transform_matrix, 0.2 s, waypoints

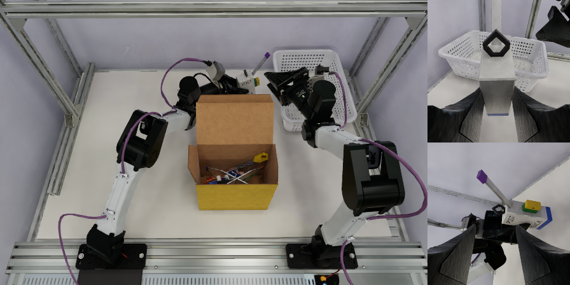R 479 -169 253, 89 45 -2, 13 -31 -94, 56. L 525 -93 172, 31 -93 19, -95 -31 7, 34. Camera -167 1 954, 51 1 -86, 0 -100 -1
right matrix: 0.434 0.133 0.891 0.479 -0.836 -0.308 0.453 -0.169 0.335 -0.942 -0.022 0.253; gripper: 0.056
left matrix: 0.005 -0.949 0.314 0.525 0.204 -0.306 -0.930 -0.093 0.979 0.068 0.192 0.172; gripper: 0.034

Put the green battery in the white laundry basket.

right matrix: 0.435 0.131 0.891 0.479 -0.836 -0.308 0.453 -0.169 0.334 -0.942 -0.025 0.253
left matrix: -0.104 -0.949 0.296 0.520 0.263 -0.313 -0.912 -0.092 0.959 -0.017 0.282 0.232; gripper: 0.000
